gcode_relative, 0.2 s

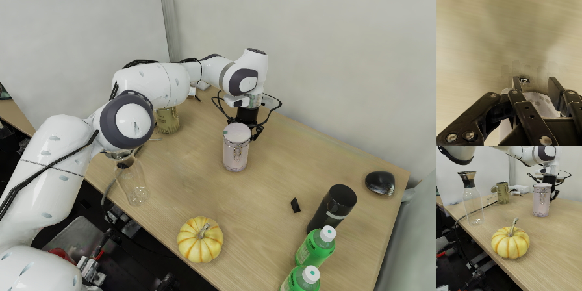R 709 -71 33, -25 -6 -97, 14 -99 3, 36. Camera 102 -364 779, 55 37 -75, 56 -83 0

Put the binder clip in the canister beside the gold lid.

G91 G1 X-0.1 Y-0.9 Z-0.1 A0.0 B0.0 C0.0 S35.0
